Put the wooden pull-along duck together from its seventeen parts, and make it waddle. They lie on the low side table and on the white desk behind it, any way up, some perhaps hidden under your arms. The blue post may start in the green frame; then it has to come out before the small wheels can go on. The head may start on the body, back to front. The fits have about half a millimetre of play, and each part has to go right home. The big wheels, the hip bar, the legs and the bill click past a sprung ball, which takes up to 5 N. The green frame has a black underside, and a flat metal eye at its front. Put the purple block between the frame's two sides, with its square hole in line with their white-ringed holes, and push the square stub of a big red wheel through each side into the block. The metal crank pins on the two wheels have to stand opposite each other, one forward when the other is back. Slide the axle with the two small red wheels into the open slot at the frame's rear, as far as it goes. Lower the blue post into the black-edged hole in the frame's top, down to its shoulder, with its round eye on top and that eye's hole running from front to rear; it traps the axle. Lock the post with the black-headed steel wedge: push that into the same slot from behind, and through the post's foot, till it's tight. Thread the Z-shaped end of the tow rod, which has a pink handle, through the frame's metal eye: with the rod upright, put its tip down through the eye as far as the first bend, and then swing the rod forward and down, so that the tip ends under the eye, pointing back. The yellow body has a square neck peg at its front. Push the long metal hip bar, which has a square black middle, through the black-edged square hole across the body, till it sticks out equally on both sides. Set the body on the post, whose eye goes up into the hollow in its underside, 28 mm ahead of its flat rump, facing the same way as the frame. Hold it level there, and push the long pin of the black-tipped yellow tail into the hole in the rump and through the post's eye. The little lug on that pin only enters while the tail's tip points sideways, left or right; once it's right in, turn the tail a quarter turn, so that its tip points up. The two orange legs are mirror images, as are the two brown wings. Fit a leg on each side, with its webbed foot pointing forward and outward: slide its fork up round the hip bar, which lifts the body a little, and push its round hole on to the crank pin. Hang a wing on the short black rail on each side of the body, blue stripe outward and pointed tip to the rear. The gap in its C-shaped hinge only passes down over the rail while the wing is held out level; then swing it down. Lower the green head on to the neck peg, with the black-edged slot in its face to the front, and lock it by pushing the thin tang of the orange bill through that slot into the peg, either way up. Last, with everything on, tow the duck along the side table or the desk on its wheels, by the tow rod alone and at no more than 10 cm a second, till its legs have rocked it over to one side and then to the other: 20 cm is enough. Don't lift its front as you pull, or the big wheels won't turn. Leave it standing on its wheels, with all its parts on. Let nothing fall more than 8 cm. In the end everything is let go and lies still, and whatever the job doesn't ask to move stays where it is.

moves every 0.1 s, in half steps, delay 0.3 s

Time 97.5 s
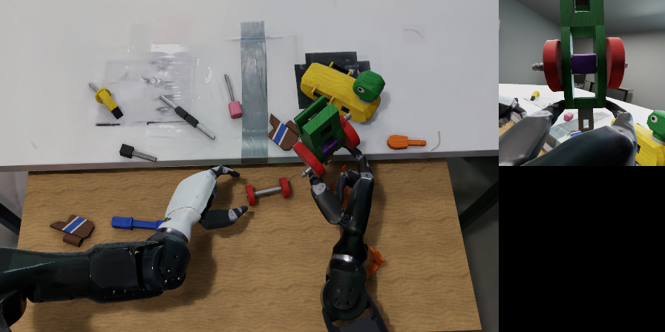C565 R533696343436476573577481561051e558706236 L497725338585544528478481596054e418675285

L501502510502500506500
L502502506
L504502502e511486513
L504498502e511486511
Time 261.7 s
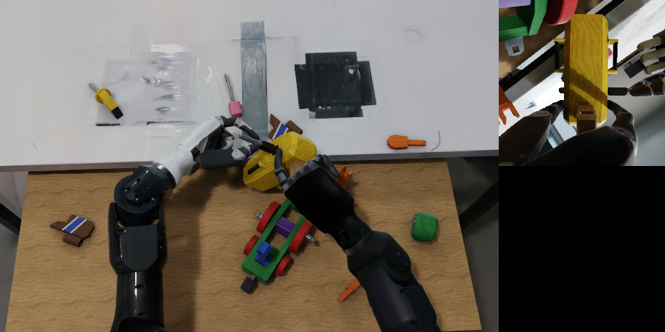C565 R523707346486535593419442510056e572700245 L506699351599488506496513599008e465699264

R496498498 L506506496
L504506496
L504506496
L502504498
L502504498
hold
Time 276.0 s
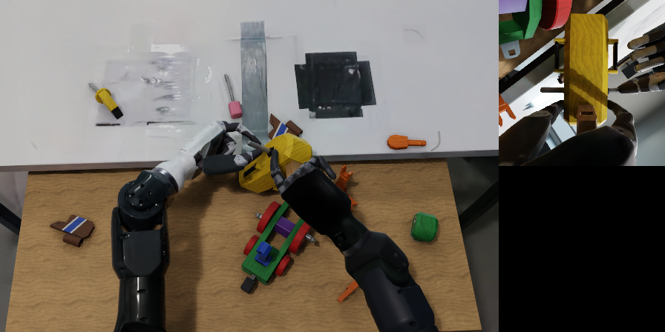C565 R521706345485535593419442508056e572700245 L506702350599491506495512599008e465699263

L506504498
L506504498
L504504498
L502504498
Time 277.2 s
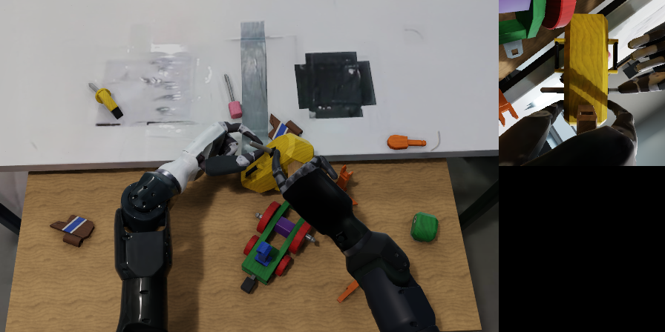C565 R522707346486535593419442509056e572700245 L507703350599490507495512599008e466699262

R498498500 L506506498
R496496500 L506506498
R496496500 L506506498
R498496500 L506504498
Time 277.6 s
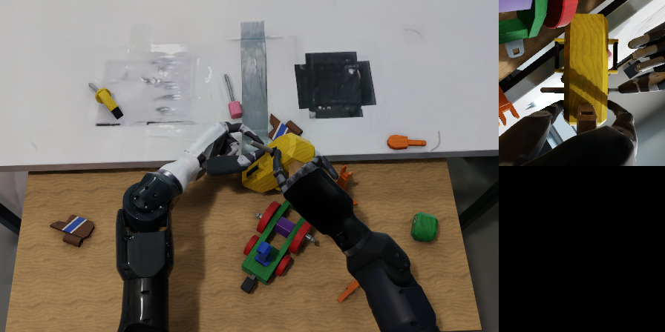C565 R522707346486535593419443510056e572700245 L507703350599490507494511599008e466699262

R498496500 L506504498
R496496500 L504502498
L504502498
L504500498
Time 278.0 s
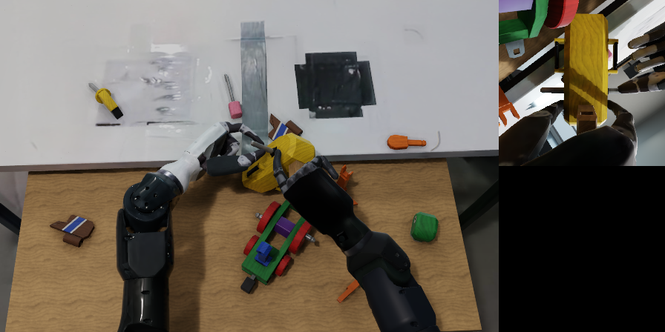C565 R522707346486535593419443510056e572700245 L508703350599490507494511599008e466699262

hold
L498496500
hold
hold
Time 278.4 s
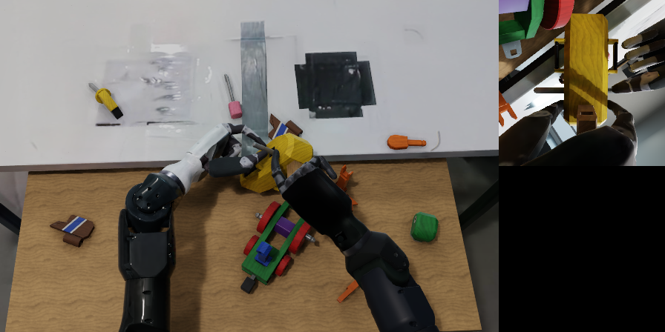C565 R521707345485535593419442509056e572700245 L509704350599490506495512599008e466699262

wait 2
R504502500 L496498500
R504502500 L492496501
R504502500 L492498501
R504504502 L494500502
R504506502 L496500502
R504504500
R504504502
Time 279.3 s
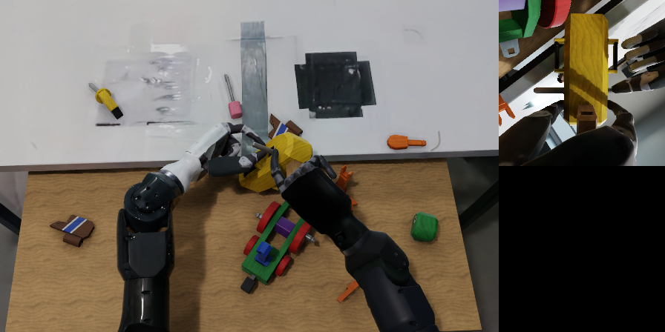C565 R521706345485534593419442508056e572700245 L508703350599490506495511599008e466699262

R504504502 L496500502
R502504500
hold
hold
L498498500
L496496502
L496496502
L498496502
L498496502
L498496502
L498496502
hold
hold
L498496500
L496496500
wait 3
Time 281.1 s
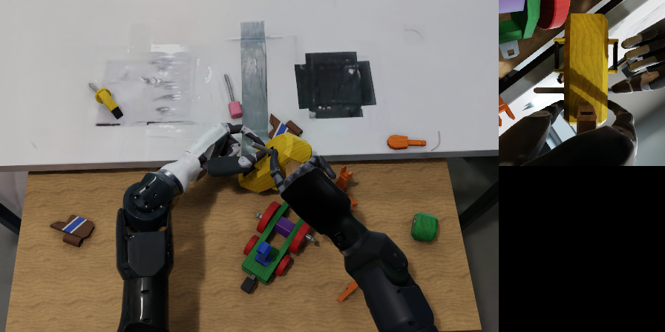C565 R521706345485534593419442508056e572700245 L508703350599490506495512599008e466699262

hold
L498498502
L498498502
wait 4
L498498500
L496496500
L496496500
hold
hold
hold
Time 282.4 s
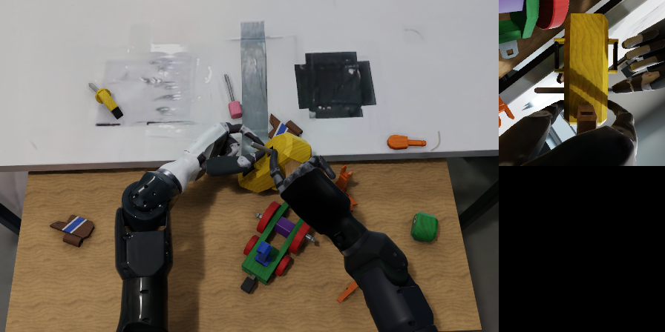C565 R521706345484534593419442508056e572700245 L508703350599491506496512599008e466699262

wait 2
L502500500500500500530
L502500500500500500530
L502502502500500500519
R492498497 L500502502500498500506
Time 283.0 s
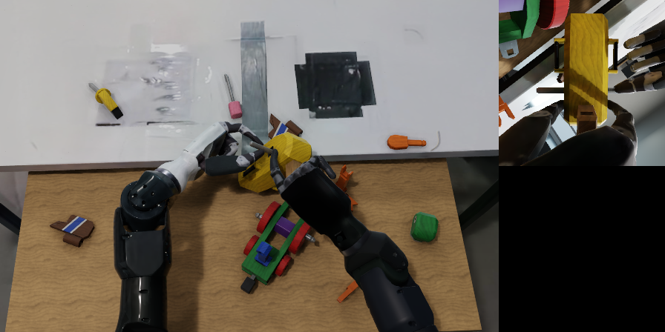C565 R521706345485534593419442508056e572700245 L507702350599491505496512599010e466699263

R490498497
R490498497
R492498497
R494498498 L478500500
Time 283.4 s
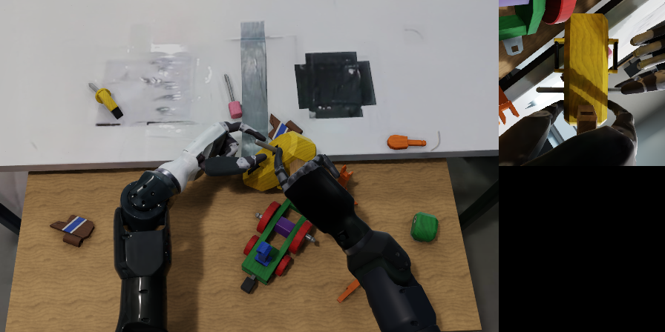C565 R523707346487535593419442510056e572700245 L507702350599491505496512599028e465699263

R496498498 L458500497
L444500498500500504500
L442502502501500508500
L451500510506502520500
L461500513510506529500
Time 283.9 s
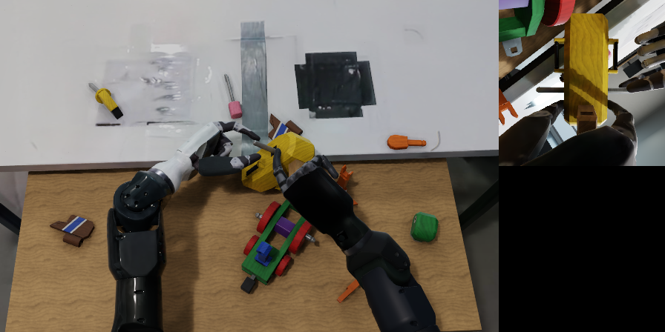C565 R522706346486535593419442509056e572700245 L503702349599491505496512599028e463700263

L465502517513508535500
L467498519513508537500
L467500521513508539500
L469500518513508539500
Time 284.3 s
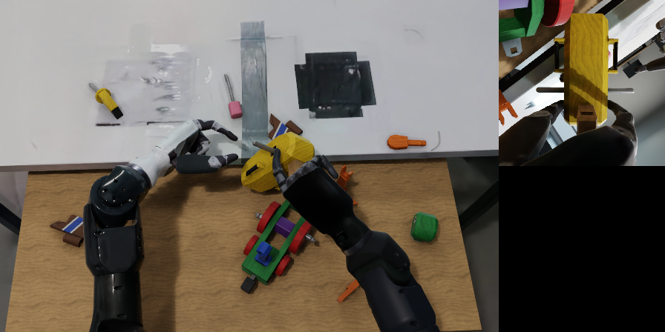C565 R522706346486535593419442509056e572700245 L494704351600504504496509600028e456700265

L469498518513508537500e478480526
L469498518513508537500e480480526
L471496520513508535500
L471498518513510537500
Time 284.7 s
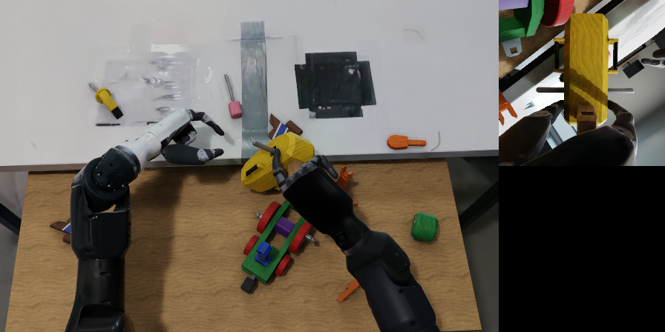C565 R522706346486535593419442509056e572700245 L488705354596529500500501600028e450697270

L469498518513510537505
L467500519513508537505
L467500519513508537500
L469502516513508537500
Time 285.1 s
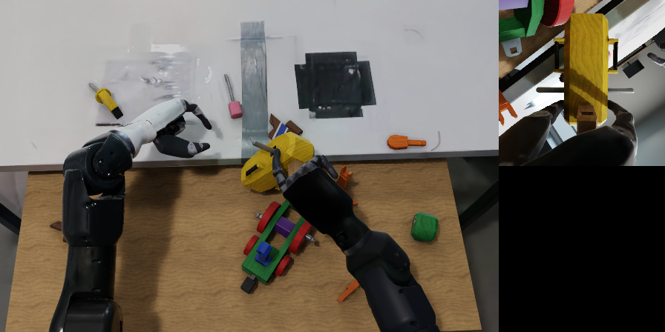C565 R522706346486535593419442509056e572700245 L483706357586552499505494600029e446694274

L469500518513508539500
L471500518513508539500
L471500518513508537500
L471500518511508537500
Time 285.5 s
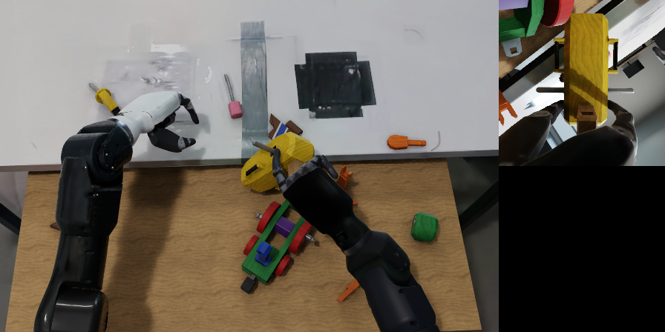C565 R522706346486535593419442509056e572700245 L477707360570571500512488599030e441691277

L469502518511508537500e473478516
L469500520513510537500e473480516
L465500521513508539505
L467502519511508537505
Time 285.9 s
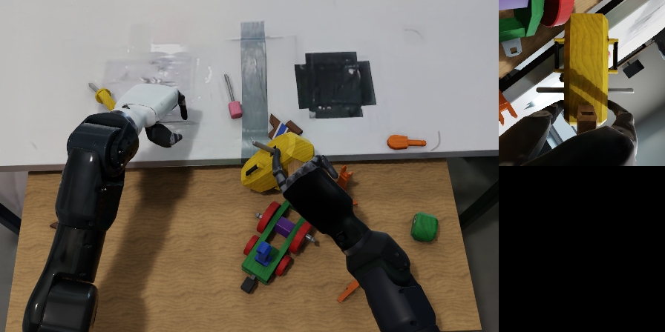C565 R522706346486535593419442509056e572700245 L471708363550587502521485597030e438688279

L473502516511508537500
L471502518513508537500
L471502518513508537500
L471504516511508537500
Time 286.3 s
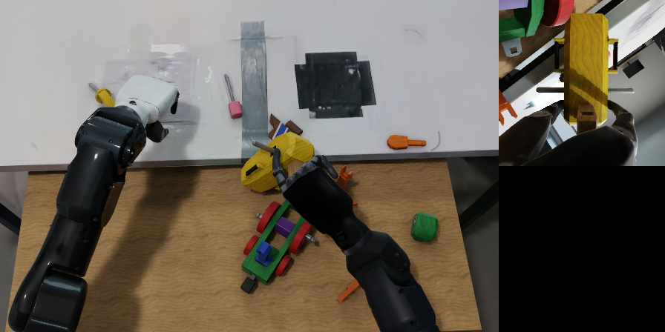C565 R522706346486535593419442509056e572700245 L465709366527596507530484594031e435686281

L471504516511508537500
L471502516511508537500
L471504516511508537500
L473504516511508537500
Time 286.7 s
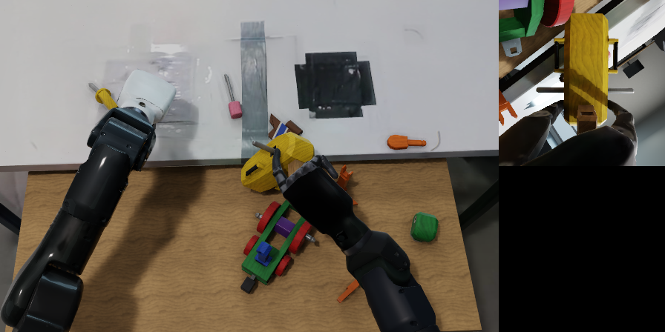C565 R522706346486535593419442509056e572700245 L459710370502599515538485591031e433684282

L473506516509508537500
L473506516509508537500
L471504516511508537500
L471504516511508535500
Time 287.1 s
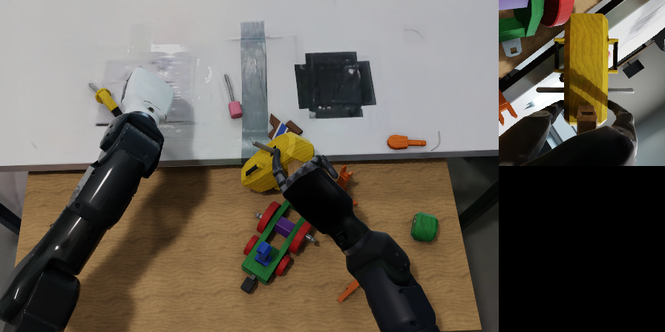C565 R522706346486535593419442509056e572700245 L454711373478595523545489589031e432683283

L469506516511508535500
L469506516509506535500
L481504510506504524500
L485502509506504520500
